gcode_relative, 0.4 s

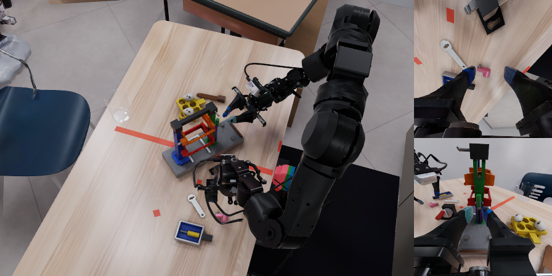R 261 -81 114, 64 77 -2, 77 -64 2, 18. L 196 155 61, 7 -7 -100, -94 -33 -4, 52. Camera 99 646 1151, 16 -52 -84, -95 -30 0

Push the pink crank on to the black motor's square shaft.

T2 G91 G1 X1.7 Y23.3 Z-12.6 A11.2 B6.9 C-6.8 S57.8
